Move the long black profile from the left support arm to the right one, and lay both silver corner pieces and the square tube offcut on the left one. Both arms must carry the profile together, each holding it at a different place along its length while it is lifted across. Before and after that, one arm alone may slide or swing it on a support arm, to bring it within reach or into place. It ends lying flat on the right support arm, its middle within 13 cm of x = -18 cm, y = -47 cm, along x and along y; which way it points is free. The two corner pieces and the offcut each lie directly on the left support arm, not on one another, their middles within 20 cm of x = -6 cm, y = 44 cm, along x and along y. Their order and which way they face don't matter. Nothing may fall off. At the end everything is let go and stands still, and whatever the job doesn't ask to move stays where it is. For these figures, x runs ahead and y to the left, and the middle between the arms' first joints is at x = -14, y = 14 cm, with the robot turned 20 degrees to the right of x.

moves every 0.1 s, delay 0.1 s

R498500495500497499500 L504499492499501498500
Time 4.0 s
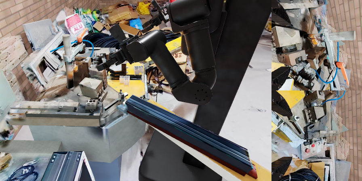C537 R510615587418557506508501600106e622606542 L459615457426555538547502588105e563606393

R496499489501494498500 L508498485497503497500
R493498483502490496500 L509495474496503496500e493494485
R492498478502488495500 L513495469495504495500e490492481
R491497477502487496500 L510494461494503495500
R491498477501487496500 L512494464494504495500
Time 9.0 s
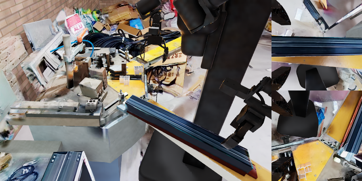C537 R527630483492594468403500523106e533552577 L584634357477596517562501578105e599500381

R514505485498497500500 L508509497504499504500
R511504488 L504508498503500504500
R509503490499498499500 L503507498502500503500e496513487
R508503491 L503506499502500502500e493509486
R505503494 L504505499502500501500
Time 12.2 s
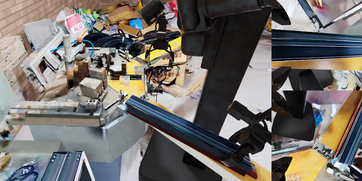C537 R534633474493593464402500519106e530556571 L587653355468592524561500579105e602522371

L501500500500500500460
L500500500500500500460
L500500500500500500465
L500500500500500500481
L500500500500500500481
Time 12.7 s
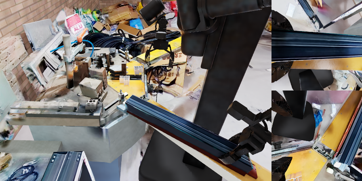C537 R534633474493593464402500519106e530556571 L587653355468592524561500579069e601523370

L500500500500500500481
L501498488500504500490
L502496475500507500490
L501496465499510500490
L499498461499511500490
L496500461499512500490
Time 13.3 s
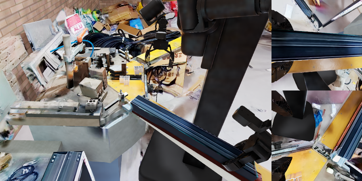C537 R534633474493593464402500519106e530556571 L588652346471591528569500572069e599529367

L494501461499513500490
L488500463499516500490
L483501465499517500490
L476501475500518500490
L470502483499519501490
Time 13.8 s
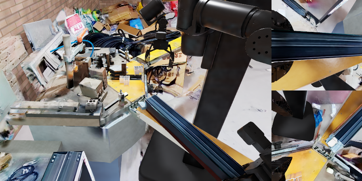C537 R534633474493593464402500519106e530556571 L582652328482591536588499547069e588547359

L465501495499518501490
L464500502499515501490
L463497511500514501490e492467492
L461498516501512502490
L461497520501510502490
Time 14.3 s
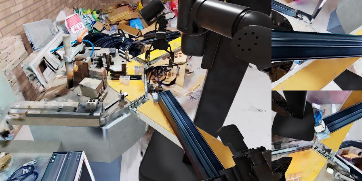C537 R534633474493593464402500519106e530556571 L568653329492592538597498523068e579545355

L464498521501510501490
L467498524501509501490
L469498524501508501490
L469498525501508501490
L500500500500500500490
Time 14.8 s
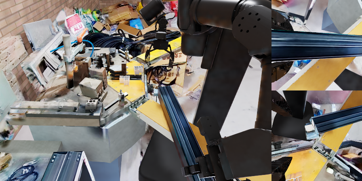C537 R534633474493593464402500519106e530556571 L555653337499593538599497510069e576536353

L500500500500500500490
L511504488495498496490
L498500503
L502500499
L503500498
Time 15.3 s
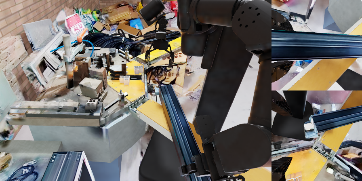C537 R534633474493593464402500519106e530556571 L554653337499593538600497510069e576534353

L503501498
L502501499
L502501499
L502501499
L501498500501500501490
L500495501503501503490
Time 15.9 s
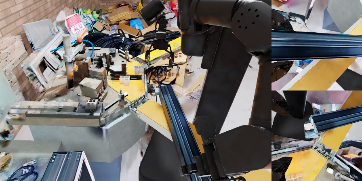C537 R534633474493593464402500519106e530556571 L554653337498592539600498509069e575534353

L495496505502501502490
L488499510500502501490
L480499520501504501490
L474498526501505501490
L471498529501505501490
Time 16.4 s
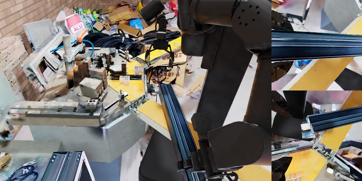C537 R534633474493593464402500519106e530556571 L551653341499592540600499505068e575533353

L470498530501506502490
L471498530501506501490
L471498531502505501490
R500504495 L470499531502505501490
R501508490500499500500 L471499530501506501490
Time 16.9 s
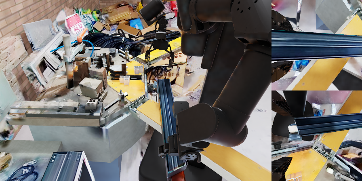C537 R534634474493593464402500519106e529557569 L536653356503592540600499495069e572528353

R502516482 L471498531501506501490
R501522477500498500500 L472498531501505501490
R500525481 L473498530501505501490
R499523487e502523486 L475498528501505501490
R500515492e504519491 L482498520501504501490
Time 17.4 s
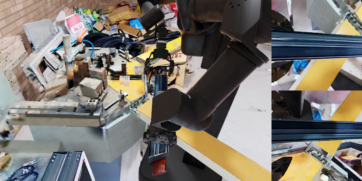C537 R534643465493593464401499516106e527563562 L525653368506592539599499487069e568527352

R500513493 L487498515501502501490
R496514494500501500500 L489499511501502501490
R498515496 L489498512
R499512496 L490498511
R499509497500501499500e505513497 L491498509
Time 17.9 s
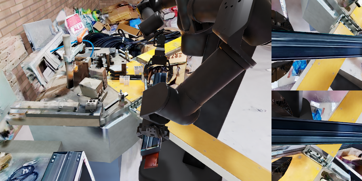C537 R532650462494593464401500517106e529570558 L520653373508592539599499483069e565528351

R499508498e506513498 L492498508501501501490
R499506497 L493498507
R498505498 L493498507
R498505499 L493498506501501500490
R499506499 L493498507
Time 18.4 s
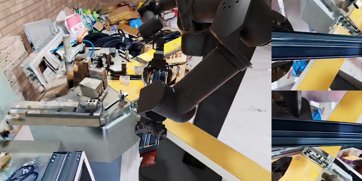C537 R532654461494593464402501518106e530574557 L518653376508592539598499482069e564528351

R499505499e504508498 L494498506
R500502499e504507499 L496498504
L496498503
L496498503
L496498503
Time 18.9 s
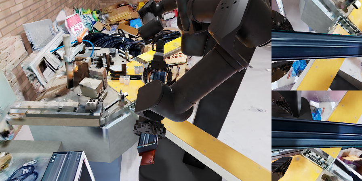C537 R532655460494593464402501518106e531576557 L518653376509592539598499481069e563529351

L496498503
L497499503
L498499502
hold
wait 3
R500500500500501500460
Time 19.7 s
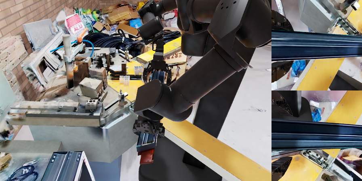C537 R531655460494593464402501518106e531576557 L517653377508591540598499481069e563529351

R500500500500501500460
R501500500500500500460
R500500500500500500466
R499500500500500501480
R499500500500500501480
